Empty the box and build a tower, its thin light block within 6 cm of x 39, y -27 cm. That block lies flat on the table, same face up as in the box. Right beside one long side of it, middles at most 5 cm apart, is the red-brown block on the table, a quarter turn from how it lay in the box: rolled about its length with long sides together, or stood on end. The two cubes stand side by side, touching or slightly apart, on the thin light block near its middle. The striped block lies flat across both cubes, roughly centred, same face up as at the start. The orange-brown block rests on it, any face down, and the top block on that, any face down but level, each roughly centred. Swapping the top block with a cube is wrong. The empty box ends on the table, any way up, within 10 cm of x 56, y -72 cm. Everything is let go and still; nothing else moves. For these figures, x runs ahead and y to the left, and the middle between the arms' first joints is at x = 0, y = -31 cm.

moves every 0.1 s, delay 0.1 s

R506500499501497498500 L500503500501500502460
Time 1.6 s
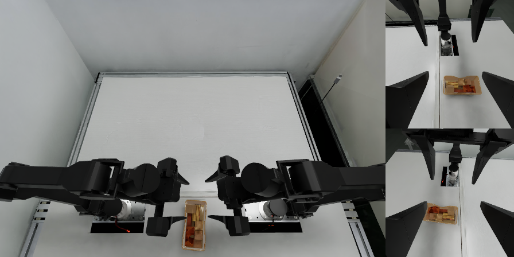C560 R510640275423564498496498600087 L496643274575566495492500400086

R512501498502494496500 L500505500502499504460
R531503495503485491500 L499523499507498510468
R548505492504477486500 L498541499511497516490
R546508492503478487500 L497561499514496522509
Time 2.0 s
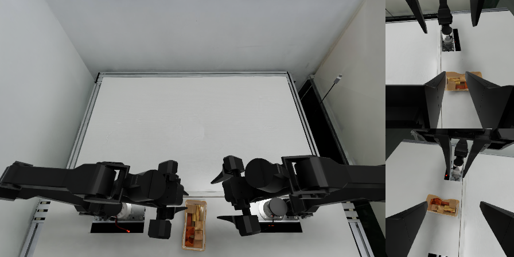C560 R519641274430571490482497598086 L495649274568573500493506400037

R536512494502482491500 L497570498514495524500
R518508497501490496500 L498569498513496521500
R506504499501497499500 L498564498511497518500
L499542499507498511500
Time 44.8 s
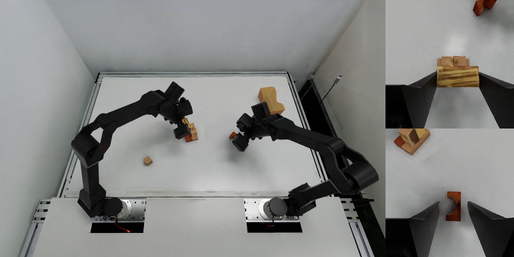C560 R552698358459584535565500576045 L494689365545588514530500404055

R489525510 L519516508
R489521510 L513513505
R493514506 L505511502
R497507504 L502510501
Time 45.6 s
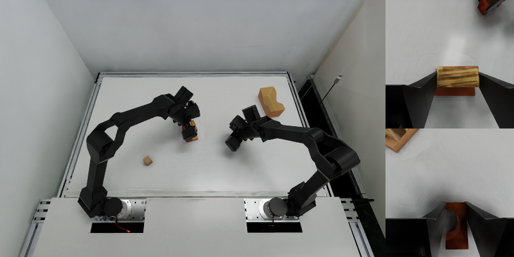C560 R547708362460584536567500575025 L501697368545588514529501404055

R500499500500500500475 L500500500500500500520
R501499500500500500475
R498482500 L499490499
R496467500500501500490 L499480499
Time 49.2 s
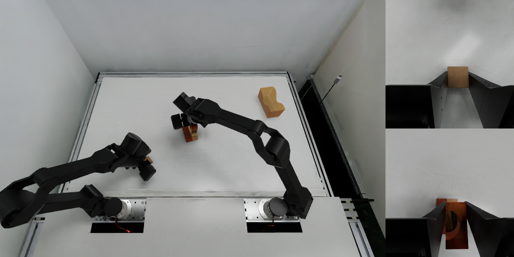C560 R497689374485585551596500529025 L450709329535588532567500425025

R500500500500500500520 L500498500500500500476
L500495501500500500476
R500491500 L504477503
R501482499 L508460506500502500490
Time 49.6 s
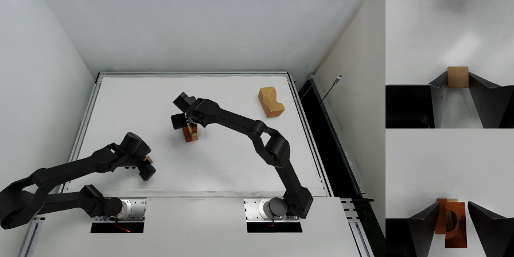C560 R497689374485585551596500529046 L450707330535588531567500425025

R511464494499495500500 L524447520500507500490
R521452489498489499500 L538442532500511500490
R540460481499479500540 L550441541501515500490
R555475473499471500540 L553443544501516501490
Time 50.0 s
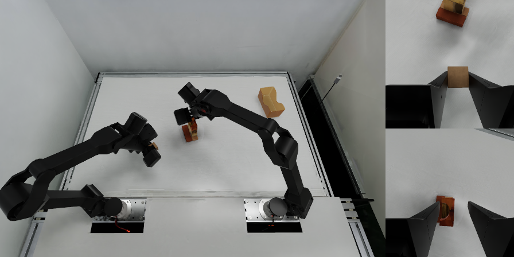C560 R503674371480585548592500539053 L461686339538588528559500419025

R563492469501467500526 L555460546500516500490
R563499467502465501505 L555476546500516500490
R560503469504467503500 L550490541501515499490
R557502471505469504500 L544495536501513499490
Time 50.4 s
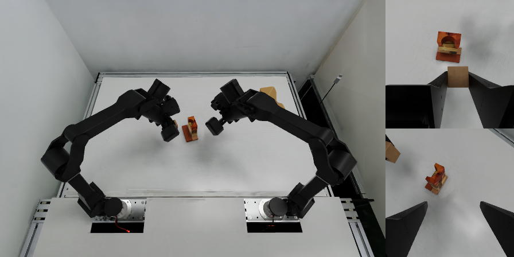C560 R528670359459584535566501575086 L483673357543589518539500408025

R539501479504479504500 L527499522501508500490
R523500488503488503500 L513499510500504500490
R509501495501496501500 L504499503
R503501498
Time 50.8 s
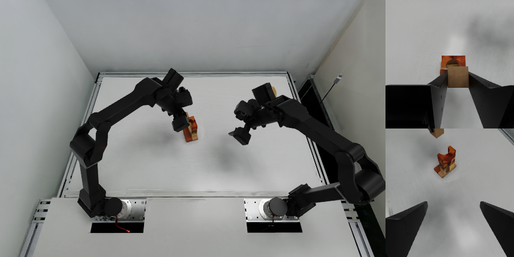C560 R542670352447580526544500590086 L493673365545588514529501404025

hold
hold
hold
hold
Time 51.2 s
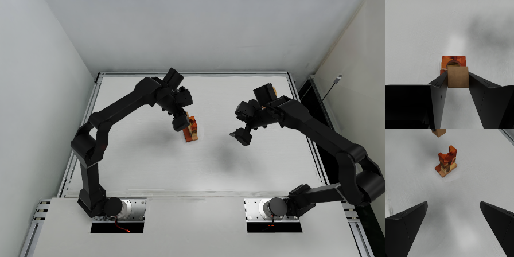C560 R542670351446580526543500590086 L493673365545588514529500404025

hold
L504502501
L506505502
L516512505
L523516508
L520517508
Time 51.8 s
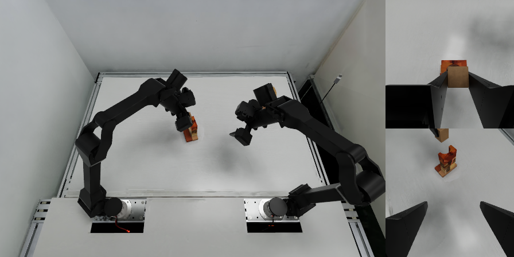C560 R542670351446580526543500590086 L497676367545588514529500404025

L513514505
L505510503
L502510502
L500507501
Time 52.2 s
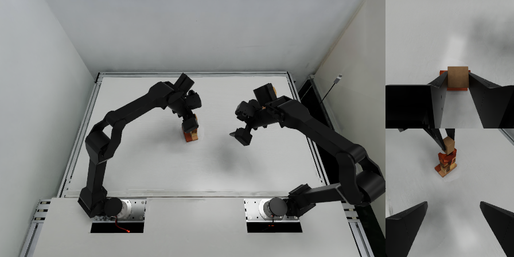C560 R542670351446580526543500590086 L502681368545588514529500404025

L500503500
L500500500500499500521
L500500500500499500521
L500499500500500500520
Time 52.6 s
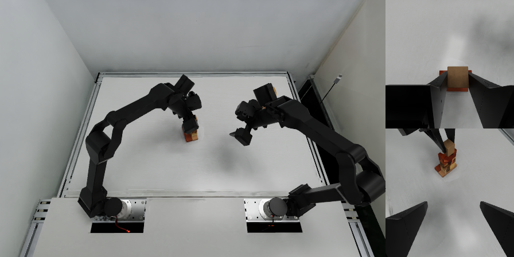C560 R542670351446580526543500590086 L502683368545588514529500404034

hold
L499490500
L498481499
L486471494500498500500
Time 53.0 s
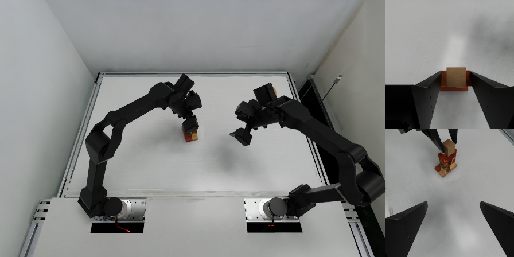C560 R542670351446580526543500590086 L502680368545588514530500404045

L475465488500497499500
L456478479500495499540
L442494474500493499540
L441503473500493499528
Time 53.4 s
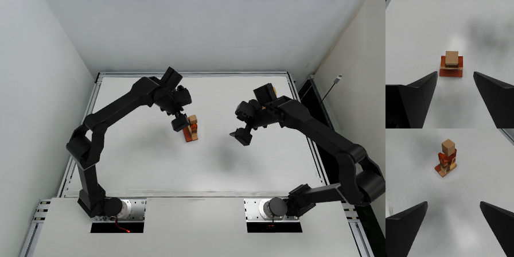C560 R542670351446580526543500590086 L489670362545588517534501406069

L446502475501494498506
L465501484501496498500
L483501492
L495500497
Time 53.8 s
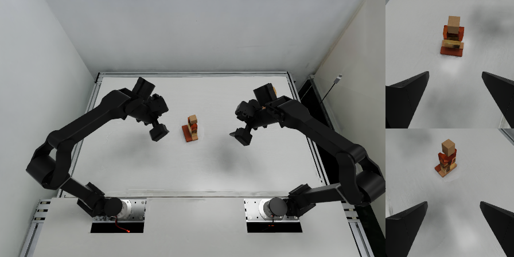C560 R542670351446580526543500590086 L471670354545587521541501409085

L498499499
hold
hold
hold
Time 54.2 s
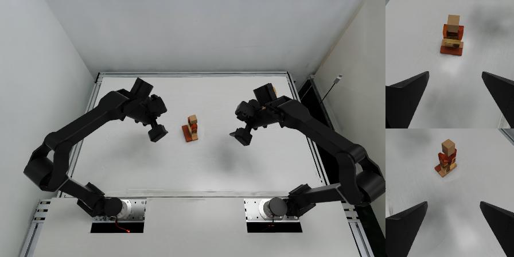C560 R542670351446580526543500590086 L470670354545586521541501409085

hold
hold
hold
hold
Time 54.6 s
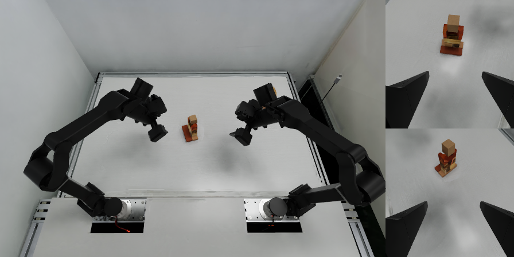C560 R542670351446580526543500590086 L470670354546587521541500409085

hold
hold
hold
hold
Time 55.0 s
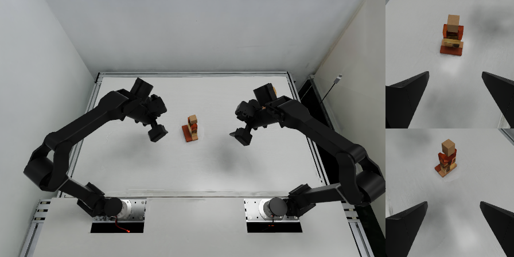C560 R542670351446580526543500590086 L470670354546587521541500409085

hold
hold
hold
hold
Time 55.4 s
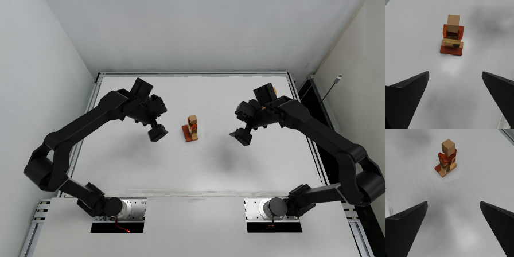C560 R542670351446580526543500590086 L470670354546586521541500409085

done
